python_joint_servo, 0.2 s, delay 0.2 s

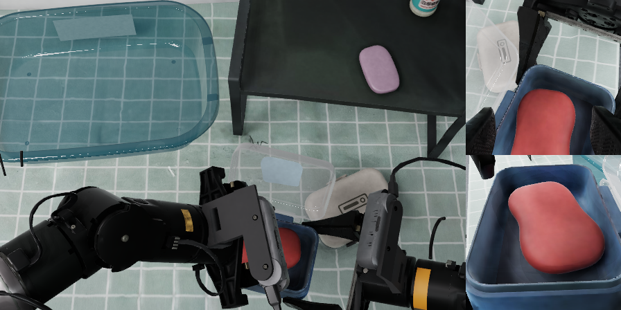R joints 8 63 -8 -84 -57 42, 152 -83 152, 27 88 -39, 95 -30 -1, 88. L joints -50 78 -57 -37 38 54, 168 -36 221, 12 -68 -72, -99 -14 -4, 57. Camera -5 9 890, 38 -1 -93, -4 -100 0
right.servo_j([0.133, 1.104, -0.147, -1.469, -0.989, 0.735])
right.gripper.move(0.088)
left.servo_j([-0.877, 1.369, -0.996, -0.642, 0.655, 0.951])
left.gripper.move(0.057)

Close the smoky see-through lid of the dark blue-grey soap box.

right.gripper.move(0.047)
left.servo_j([-0.750, 1.430, -1.319, -0.567, 0.971, 0.942])
left.gripper.move(0.056)
